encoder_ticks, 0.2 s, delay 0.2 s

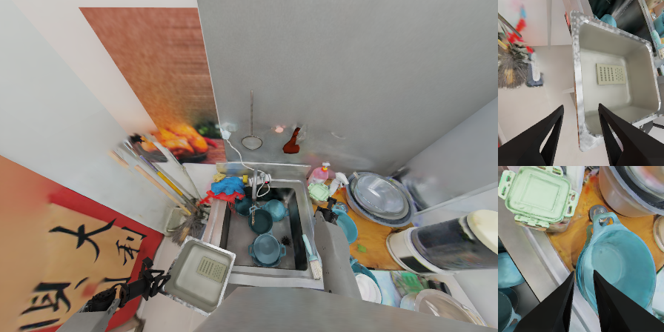R joints 13 -1 -9 98 -28 -49 -45, 441 -391 340, 32 -47 -82, -58 -78 22, 29. L joints -57 39 18 -97 31 17 44, 160 453 326, 39 -53 -75, -36 -84 41, 55. Torso joints -65. Base. Camera 161 57 1159, 62 0 -79, 1 -100 0
2193,2042,1947,3160,1733,1492,1531,29,1402,2488,2254,945,2402,2247,2554,55,-65,0,0,2048

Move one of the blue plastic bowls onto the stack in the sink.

2233,1995,2005,3224,1644,1433,1532,30,1408,2468,2265,866,2300,2256,2569,56,-65,0,0,2048
